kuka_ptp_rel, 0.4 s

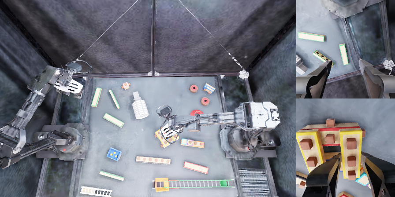R joints -7 11 22 -2 55 54, 45 -97 47, 3 2 -100, 51 -86 0, 31. L joints 69 -29 27 0 91 -2, 189 402 236, 0 0 -100, 34 94 0, 56. Camera -188 18 1056, 40 2 -92, 0 -100 -2

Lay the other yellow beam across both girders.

R: PTP_REL {A1 0.01, A2 0.69, A3 1.16, A4 0.04, A5 -1.86, A6 0.09}
R: GRIP(0.0)
L: GRIP(56.3)
